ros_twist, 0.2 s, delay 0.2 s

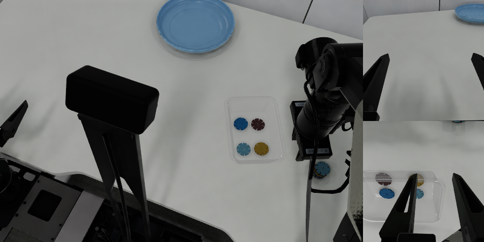R 258 -228 70, 0 0 -100, -91 -41 0, 42. L 123 325 116, 100 -3 -3, -3 -100 -6, 97. Camera -92 -132 690, 45 18 -87, 37 -93 0

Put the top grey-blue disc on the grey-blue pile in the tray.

right_twist: {linear: {x: -0.009, y: -0.115, z: -0.040}, angular: {x: 0.00, y: 0.01, z: -0.02}}
right_gripper: {position: 0.042}
left_twist: {linear: {x: 0.000, y: 0.000, z: 0.000}, angular: {x: 0.00, y: 0.00, z: 0.00}}
left_gripper: {position: 0.097}
